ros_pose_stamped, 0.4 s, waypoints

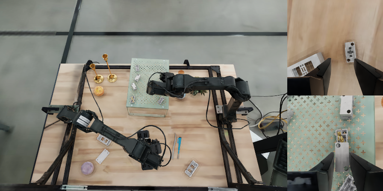R 106 -72 192, 47 21 -86, -2 -97 -25, 20. L -177 -9 60, 23 -27 -93, -97 -15 -19, 31. Camera -310 10 1022, 42 1 -91, 1 -100 -1
right_pose: {position: {x: 0.1060, y: -0.0722, z: 0.1917}, orientation: {x: -0.963, y: 0.039, z: -0.237, w: 0.119}}
right_gripper: {position: 0.0199}
left_pose: {position: {x: -0.1773, y: -0.0085, z: 0.0604}, orientation: {x: 0.738, y: -0.650, z: 0.180, w: 0.027}}
left_gripper: {position: 0.0309}

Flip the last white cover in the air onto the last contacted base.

right_pose: {position: {x: 0.1082, y: -0.0740, z: 0.1911}, orientation: {x: -0.962, y: 0.033, z: -0.244, w: 0.117}}
right_gripper: {position: 0.0000}
left_pose: {position: {x: -0.1804, y: -0.0127, z: 0.0524}, orientation: {x: 0.757, y: -0.634, z: 0.154, w: 0.043}}
left_gripper: {position: 0.0301}
